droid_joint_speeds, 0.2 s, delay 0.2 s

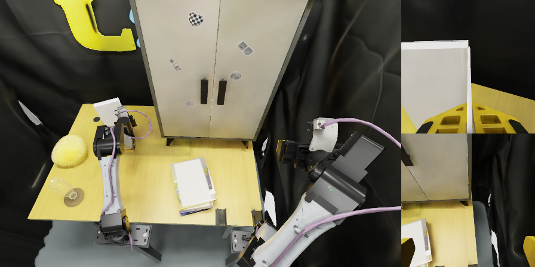R joints -41 58 102 -86 -33 -25, 188 -305 619, 83 -1 -56, -1 -100 0, 94. L joints 11 151 80 63 -14 -3, 599 417 201, 90 42 -14, 43 -90 2, 2. Camera -140 -31 1123, 57 2 -82, 5 -100 2

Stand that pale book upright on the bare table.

[0.00, 0.00, 0.00, 0.00, 0.00, 0.00, 0.00, 0.01, 0.10, 0.05, 0.08, 0.03, 0.03, 1.00]
